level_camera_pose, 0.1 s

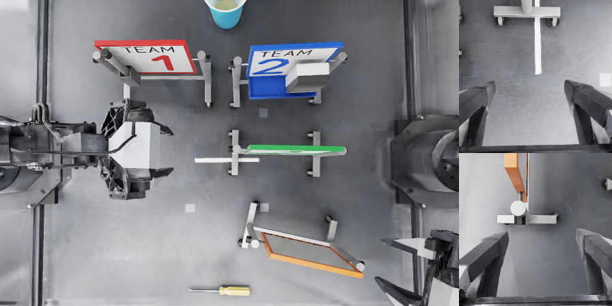R 249 511 -156, -53 84 11, 18 -2 98, 56. L -110 552 23, 56 83 0, 1 0 -100, 56. Camera 722, 0 100 4, 100 0 0
R562628211447584511518498598056 L473638256556583500501500400056

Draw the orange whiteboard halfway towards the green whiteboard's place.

R561628209445582512519498598057 L473638256556583500501500400057
